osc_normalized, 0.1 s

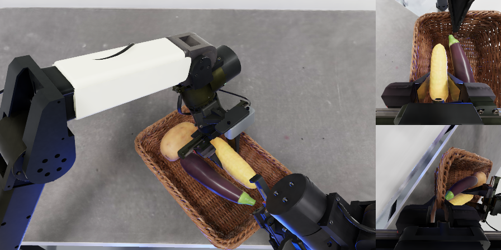R 140 -140 92, 41 34 -85, 64 55 53, 9. L 261 -87 82, -32 -40 -86, -68 73 -9, 38. Camera -33 -22 617, 57 2 -82, 4 -100 0

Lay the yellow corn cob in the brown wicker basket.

[0.000, 0.000, 0.000, 0.000, 0.000, 0.000, 1.00, -0.001, 0.002, 0.003, 0.000, 0.000, 0.000, 0.52]
